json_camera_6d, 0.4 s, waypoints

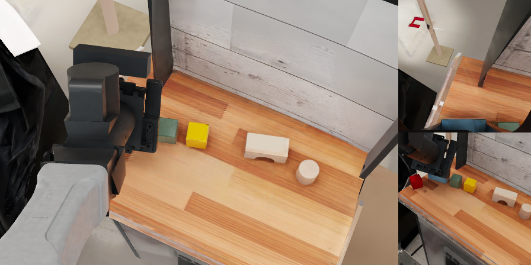R -106 -14 827, 11 -40 91, 99 13 -6, 57. Camera 780, 0 -38 -93
{"arm": {"position": [-0.106, -0.014, 0.827], "rotation": [0.098, -0.905, -0.415, 0.989, 0.134, -0.058], "gripper": 0.057}}

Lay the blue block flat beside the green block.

{"arm": {"position": [-0.105, -0.014, 0.827], "rotation": [0.099, -0.903, -0.418, 0.989, 0.137, -0.062], "gripper": 0.022}}
